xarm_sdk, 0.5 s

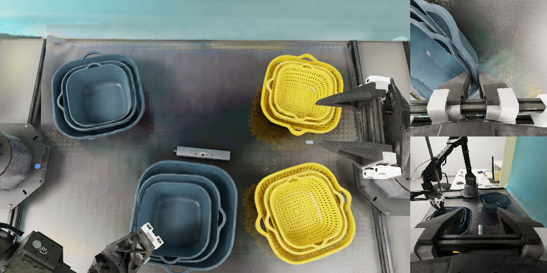R 25 -183 306, 7 100 -4, 100 -7 0, 61. L -171 120 87, 25 -28 -93, -60 71 -38, 9. Camera -129 12 716, 29 -2 -96, 2 -100 3
right.set_servo_cartesian([25.4, -183.2, 305.9, -173.9, -87.9, 79.9])
right.set_gripper_position(850)
left.set_servo_cartesian([-171.5, 120.4, 87.0, -157.7, 0.7, -139.6])
left.set_gripper_position(132)

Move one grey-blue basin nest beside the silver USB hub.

right.set_servo_cartesian([25.4, -183.2, 306.1, -174.7, -88.0, 80.8])
left.set_servo_cartesian([-166.6, 102.8, 74.2, -157.9, -0.4, -138.1])
left.set_gripper_position(0)
